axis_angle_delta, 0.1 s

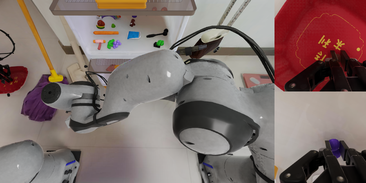R 292 309 28, 20 9 -98, -42 91 0, 24. L 474 863 17, -21 -13 -97, -66 75 4, 15. Camera 66 3 711, 43 1 -90, 2 -100 -1

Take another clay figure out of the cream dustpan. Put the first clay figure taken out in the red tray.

right position: -0.1 0.5 -1.3; rotation: -0.33 0.92 0.21 0.6; gripper: 0.0
left position: 1.1 -0.7 0.1; rotation: -0.79 -0.46 0.39 2.4; gripper: 0.0
